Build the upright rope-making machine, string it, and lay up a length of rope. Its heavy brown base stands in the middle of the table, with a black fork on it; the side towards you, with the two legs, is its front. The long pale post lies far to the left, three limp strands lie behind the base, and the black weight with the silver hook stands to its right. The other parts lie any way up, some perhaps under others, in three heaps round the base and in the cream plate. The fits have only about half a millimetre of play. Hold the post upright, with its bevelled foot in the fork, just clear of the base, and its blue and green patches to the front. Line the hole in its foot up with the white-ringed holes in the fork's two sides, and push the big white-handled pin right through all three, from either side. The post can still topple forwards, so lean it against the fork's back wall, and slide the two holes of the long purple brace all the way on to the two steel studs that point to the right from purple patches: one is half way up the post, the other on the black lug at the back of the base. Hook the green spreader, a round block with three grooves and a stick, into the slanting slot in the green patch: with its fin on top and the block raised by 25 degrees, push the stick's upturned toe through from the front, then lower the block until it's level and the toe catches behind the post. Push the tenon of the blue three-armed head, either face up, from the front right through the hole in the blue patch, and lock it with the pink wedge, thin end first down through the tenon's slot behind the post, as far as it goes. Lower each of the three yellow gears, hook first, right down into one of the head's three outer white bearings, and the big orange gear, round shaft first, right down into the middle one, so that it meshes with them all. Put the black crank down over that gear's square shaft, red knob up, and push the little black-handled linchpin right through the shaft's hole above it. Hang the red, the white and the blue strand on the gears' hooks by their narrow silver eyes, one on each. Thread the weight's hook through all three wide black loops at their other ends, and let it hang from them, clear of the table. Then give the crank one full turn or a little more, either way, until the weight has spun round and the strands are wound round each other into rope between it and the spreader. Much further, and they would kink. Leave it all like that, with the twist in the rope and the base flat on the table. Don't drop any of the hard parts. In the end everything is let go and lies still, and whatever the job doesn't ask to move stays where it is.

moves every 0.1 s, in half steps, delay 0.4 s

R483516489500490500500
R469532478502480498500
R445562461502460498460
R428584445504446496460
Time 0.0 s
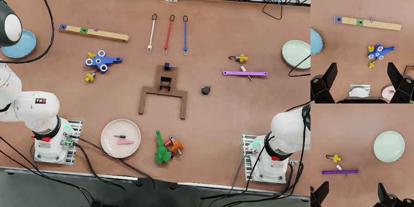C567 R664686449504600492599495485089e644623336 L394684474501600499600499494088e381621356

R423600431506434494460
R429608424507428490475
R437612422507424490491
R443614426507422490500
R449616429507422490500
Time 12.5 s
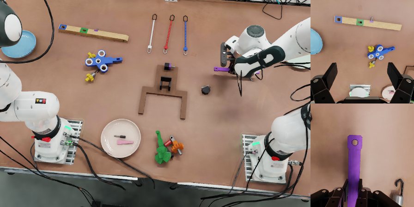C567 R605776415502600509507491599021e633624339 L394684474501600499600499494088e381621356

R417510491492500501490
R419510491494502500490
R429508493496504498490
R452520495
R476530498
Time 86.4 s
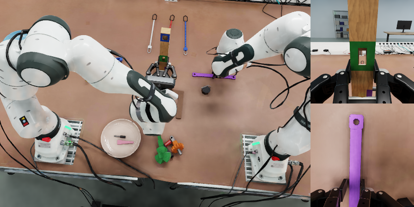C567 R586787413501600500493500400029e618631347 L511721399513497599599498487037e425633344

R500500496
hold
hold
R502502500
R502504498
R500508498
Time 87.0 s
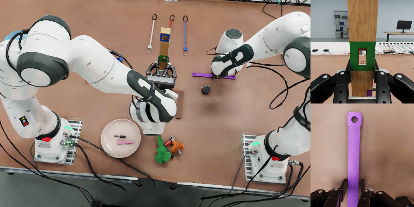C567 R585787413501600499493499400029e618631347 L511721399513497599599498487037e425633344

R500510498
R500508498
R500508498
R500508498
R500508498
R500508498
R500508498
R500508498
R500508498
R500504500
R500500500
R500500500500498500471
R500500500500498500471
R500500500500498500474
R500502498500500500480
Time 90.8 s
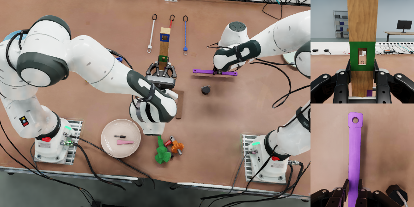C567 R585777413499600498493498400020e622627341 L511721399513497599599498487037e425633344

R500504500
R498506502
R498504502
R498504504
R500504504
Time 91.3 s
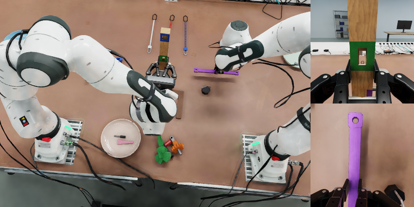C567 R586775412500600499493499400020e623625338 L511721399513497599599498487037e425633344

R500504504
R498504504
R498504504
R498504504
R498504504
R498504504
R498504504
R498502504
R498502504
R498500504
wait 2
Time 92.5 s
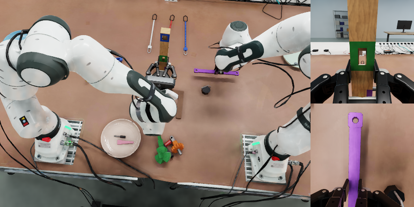C567 R586775412500600499493499400020e623625338 L511721399513497599599498487037e425633344

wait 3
R486486503488512505490
R472472506477524510490
R456460507461540517490
R443454510451550523490
R436458508446554526490
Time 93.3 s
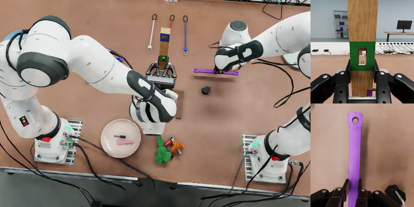C567 R586775413500600499493499400020e623626339 L511721399513497599599498487037e425633344

R432466506444556528490
R432476502442556528490
R430480501442556528490
R428480501442558530490
R426478501442558530490
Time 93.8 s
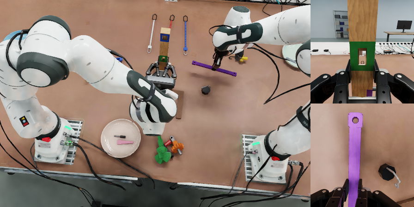C567 R580767414487596475467472410020e623628344 L511721399513497599599498487037e425633344

R426476501442558532490
R428474499442558532490
R428472501444558532490
R428470501444558532490
R428468501444558532490
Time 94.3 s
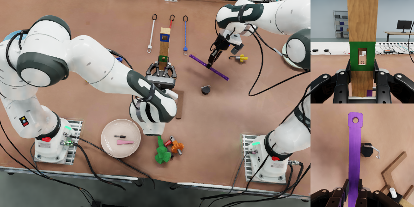C567 R571765414461580453445439442020e623634354 L511721399513497599599498487037e425633344

R430466501444558532490
R430466501444558534490
R432466500444560534490
R434468496444560534490
R437468494444560532490
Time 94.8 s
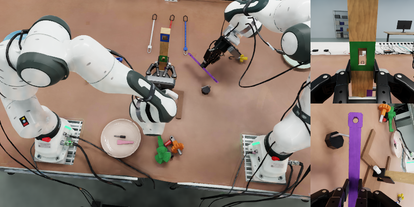C567 R564764413436558449441421483020e626640362 L511721399513497599599498487037e425633344

R439466492444560532490
R439464492444562532490
R439462492446562532490
R441464492446562530490
R443464490446562530490
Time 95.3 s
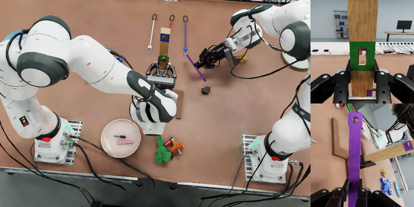C567 R553763412411528463459416535020e628645368 L511721399513497599599498487037e425633344

R443464488446562530490
R441466490452556527490
R441468490458550525490
R442470502473536518490
R445472512485524513490
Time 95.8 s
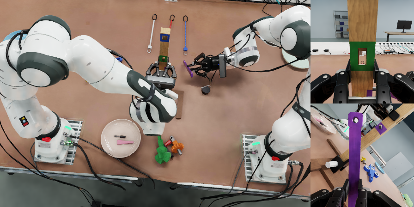C567 R542761410401507492490431572020e629647369 L511721399513497599599498487037e425633344

R463476518493516508490
R479480521496512504490
R491486523498510502490
R493488520500510502490
R493488520500510502490
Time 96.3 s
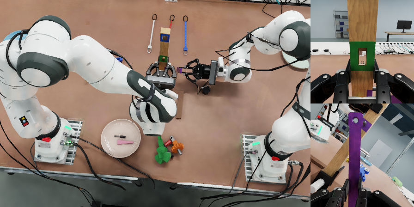C567 R532760407400498509508445583020e627647369 L511721399513497599599498487037e425633344

R493488518500510502490
R495488514500508502490
R497490508
R498492504
R502494502
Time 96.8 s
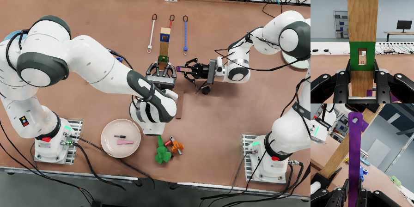C567 R530759408401497511511446583020e627647369 L511721399513497599599498487037e425633344

R502496500
R504496500
R504496500
R504496500
R504498498
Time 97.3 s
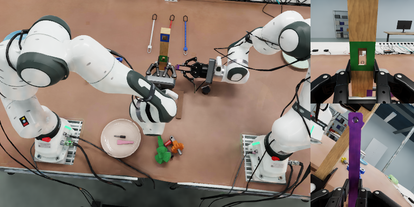C567 R529758409401497514513446583020e627647369 L511721399513497599599498487037e425633344

R502498496
R502500496
R502500494
R502500496
R502500496
hold
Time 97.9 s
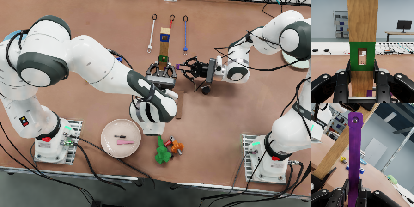C567 R530757410401497514513446583020e627647369 L511721399513497599599498487037e425633344

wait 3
R494498498 L500506500
R488496497500500498490 L500512500
R482494497 L500516500
R480494497498500496490 L500522500
R482496497 L500524500
R484498499 L502524500
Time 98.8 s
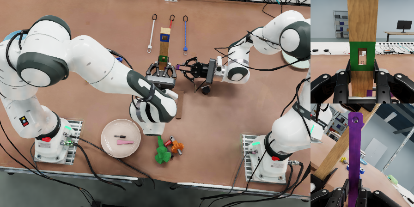C567 R529757409401497514513446583020e627646369 L511721399513497599599498487037e425633344

R484498499 L502524500
R484500501e504500502 L502524500
R482502501e504502504 L502524500
R486502503 L502524500
R493502508 L502524500
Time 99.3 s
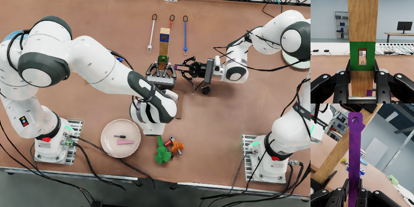C567 R527756408401498513512445583020e627646368 L510721399513496599599498487037e425633344

R497502510 L502524502
R497504510 L502524502
R495504508 L502524502
R494502506 L502524500
R494502506 L500524498
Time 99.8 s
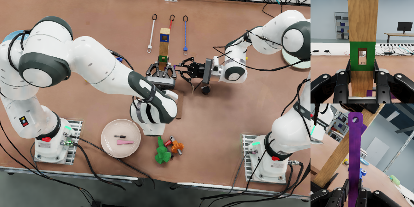C567 R525756407401499513512446583020e627645368 L510721399512495599599497487037e426633344

R496504504 L500524498
R496504502 L500524498
R498506500 L500524498
R498506500 L500524498
R498504500 L500524498
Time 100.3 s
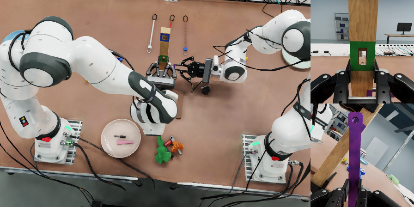C567 R525756408401499514512446583020e627645368 L511720399513494599599498487037e426634344

L500522498
L498522498
L498522498
L498522498
L498522498
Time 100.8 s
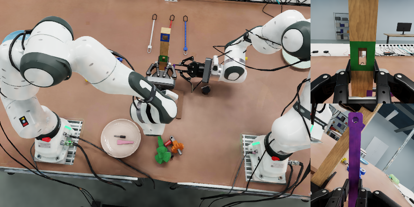C567 R525756409401499514512446583020e627646368 L511721399513494599599498487037e426634344

R496498498 L498522498
R494500498 L498522498
R492500499 L498522498
R490500501 L498522498
R490502501 L498522498
R488502503 L498522498
R488504503e506506506 L498522498
R488504501e508506507 L498522498
R492502503 L498522498
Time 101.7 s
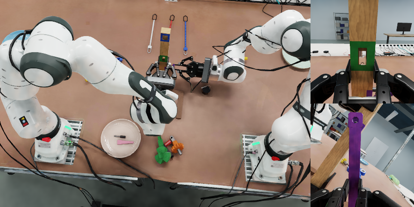C567 R524756409401498513512446583020e627646368 L511721399513494599599498487037e426634344

R496500500 L498522498
L498522498
L498522498
L498522498
L498522498
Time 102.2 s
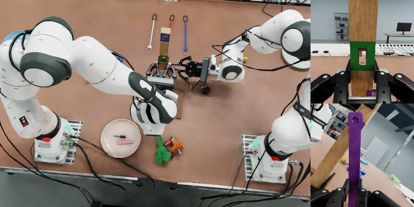C567 R522756409401499513512447584020e627647369 L511721399513494599599498487037e426634344

L498522498
L498522498
L498522498
L498522498
L498522498
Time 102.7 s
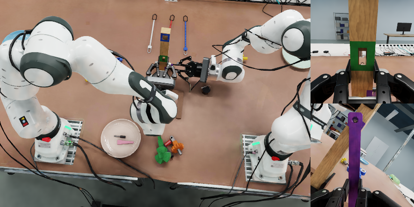C567 R522756409401499514512447584020e628647369 L511721399513494599599498487037e426634344

L498510500498500500490
L498500500500500500490
L498500500500500500515
L498500500500500500515
L498500500500500500515
L498498500500500502508
L498494500
L498490502
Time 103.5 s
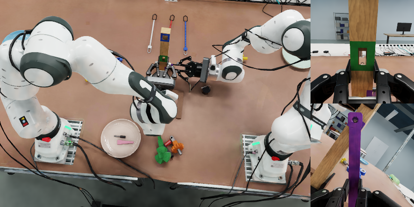C567 R522756409401499514512447584020e628647369 L511721399513494599599497487044e426634344

L498490502
L498490502
L498492500
L498492500
L498492500
L498492500
L498492500
L498492500
L498494500
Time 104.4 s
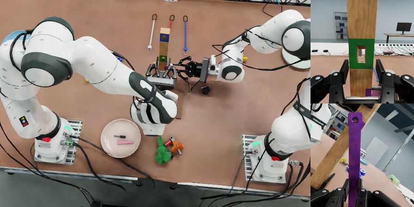C567 R522756409401498514512446584020e628647369 L511722399513495599599497487052e426634345

L496496500
L496498500
hold
L496502500
L496502500
